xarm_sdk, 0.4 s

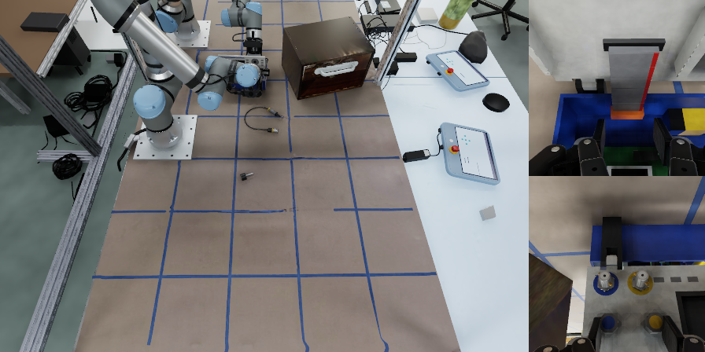R 396 -96 139, 6 81 -58, -100 7 0, 56. L 385 -36 46, -5 -64 -76, -100 7 0, 47. Camera 436 -1136 1006, 0 49 -87, 100 -1 0
right.set_servo_cartesian([395.8, -95.9, 138.6, -179.9, 54.5, -94.1])
right.set_gripper_position(545)
left.set_servo_cartesian([384.6, -36.4, 45.9, 179.9, -40.2, -94.1])
left.set_gripper_position(450)

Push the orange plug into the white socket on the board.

right.set_servo_cartesian([395.9, -96.1, 138.5, -179.9, 54.5, -94.1])
right.set_gripper_position(156)
left.set_servo_cartesian([385.2, -47.2, 33.7, 180.3, -40.2, -94.5])
left.set_gripper_position(444)
